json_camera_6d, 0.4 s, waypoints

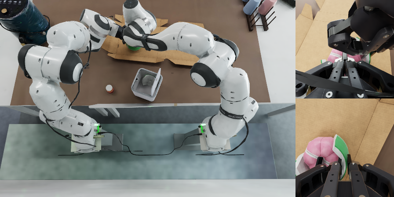R -75 -341 1189, 1 28 96, 21 94 -27, 13. L -91 -384 1203, 72 14 68, 7 96 -27, 0. Camera 1131, 0 -27 -96
{"right": {"position": [-0.075, -0.341, 1.189], "rotation": [0.977, -0.208, 0.049, 0.213, 0.938, -0.274], "gripper": 0.013}, "left": {"position": [-0.091, -0.384, 1.203], "rotation": [0.689, -0.246, -0.681, 0.073, 0.959, -0.272], "gripper": 0.000}}

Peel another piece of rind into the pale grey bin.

{"right": {"position": [-0.072, -0.319, 1.179], "rotation": [0.978, -0.200, 0.055, 0.206, 0.969, -0.134], "gripper": 0.000}, "left": {"position": [-0.093, -0.379, 1.218], "rotation": [0.706, -0.246, -0.664, 0.077, 0.959, -0.273], "gripper": 0.000}}
